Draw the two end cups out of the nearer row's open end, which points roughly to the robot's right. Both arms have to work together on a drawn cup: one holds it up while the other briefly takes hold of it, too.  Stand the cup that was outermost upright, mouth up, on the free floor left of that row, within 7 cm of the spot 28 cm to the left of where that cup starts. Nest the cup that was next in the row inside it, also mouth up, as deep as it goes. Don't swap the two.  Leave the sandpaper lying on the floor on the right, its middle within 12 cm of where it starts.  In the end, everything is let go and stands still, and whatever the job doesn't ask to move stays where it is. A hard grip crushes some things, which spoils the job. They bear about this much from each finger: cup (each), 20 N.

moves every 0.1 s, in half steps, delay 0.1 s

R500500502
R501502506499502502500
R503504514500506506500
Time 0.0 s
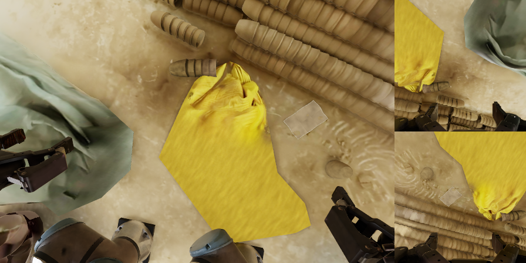C585 R558579230509587548401501517087 L430582252509588547402500518087

R506506523499510511500
R508508533497516513500
R509510543494520518500
R510516555493524520500
R509520566492528525500
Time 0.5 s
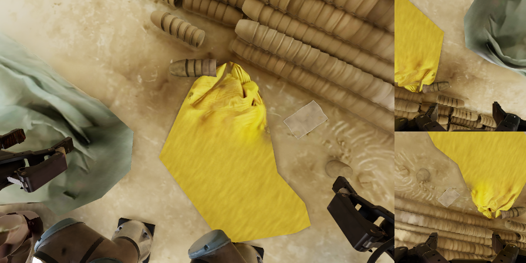C585 R558580234507588546403496522087 L430582252509588547402500518087

R508528579488534528500
R504534590487538530500
R501544601485542531500
R495552611483544531500
R489562620483546529500
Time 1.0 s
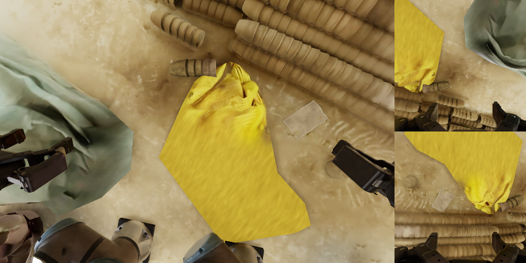C585 R559586247501592540411483542087 L430582252509588547402500518087

R479572629481548530500
R471582637478552528500
R460592642478554526500
R448602645475556523500
R436612646474556521500
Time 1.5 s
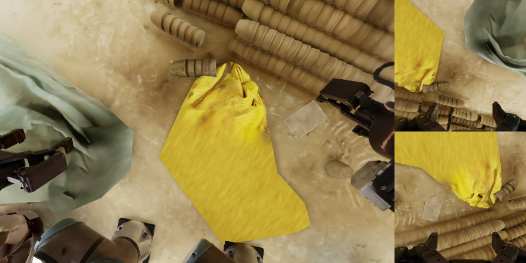C585 R556597267496595530428476565087 L430582252509588547402500518087

R424622645474556519500
R411630644475556515500
R401638639474556513500
R391644633476556510500
R383648623475556508500
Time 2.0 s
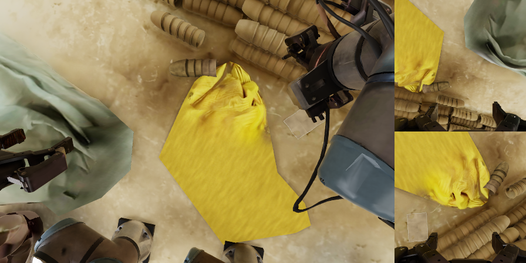C585 R543616288494598518453481586087 L430582252509588547402500518087

R378650614476554504500
R373650602478552502500
R373648592479548499500
R374644580483546498500
R379638568484542496500
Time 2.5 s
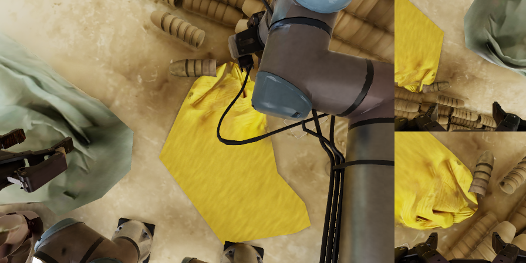C585 R525638304496600508478491597087 L430582252509588547402500518087

R384630556486538495500
R394620546488534495500
R406606536491530496500
R421590529491526496500
R436572523493520498500
